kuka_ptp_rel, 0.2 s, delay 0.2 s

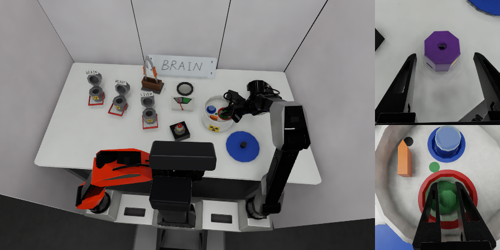R joints 5 116 -74 25 38 -57, 389 -197 86, 21 68 -70, 96 -28 1, 17. L joints -78 120 -52 -26 36 -28, 177 -79 57, 69 -50 -52, -59 -81 0, 65. Camera -125 -22 899, 48 0 -88, 3 -100 2

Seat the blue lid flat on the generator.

R: PTP_REL {A1 0.15, A2 -0.09, A3 0.51, A4 -0.82, A5 -0.08, A6 0.05}
R: GRIP(48.0)
L: GRIP(65.9)
